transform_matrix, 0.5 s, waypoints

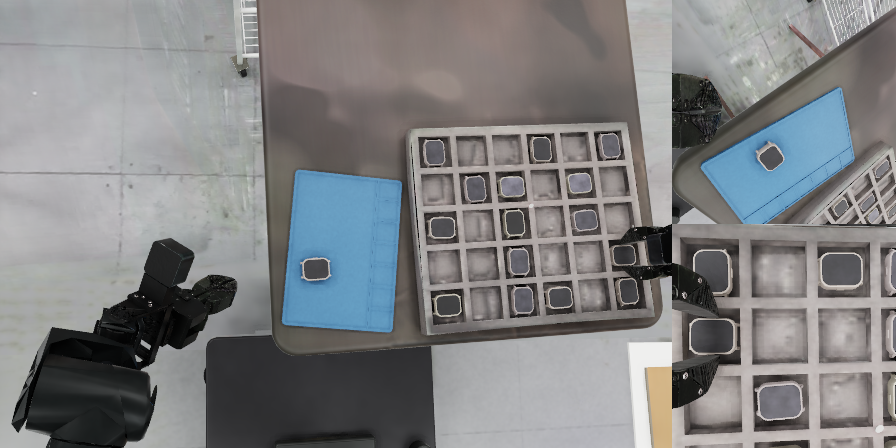R 334 -505 -124, 0 14 -99, 100 5 0, 39. L 294 228 -84, 28 -52 -81, -56 -77 30, 0. Camera 281 190 843, 12 -15 -98, -2 -99 14
right matrix: -0.047 0.999 -0.004 0.334 0.989 0.047 0.142 -0.505 0.142 0.002 -0.990 -0.124; gripper: 0.039
left matrix: 0.780 -0.561 0.277 0.294 -0.372 -0.772 -0.515 0.228 0.503 0.299 -0.811 -0.084; gripper: 0.000

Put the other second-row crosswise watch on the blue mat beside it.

right matrix: -0.048 0.999 -0.006 0.334 0.989 0.048 0.143 -0.495 0.143 0.001 -0.990 -0.093; gripper: 0.028
left matrix: 0.780 -0.561 0.278 0.294 -0.372 -0.772 -0.516 0.228 0.503 0.299 -0.811 -0.084
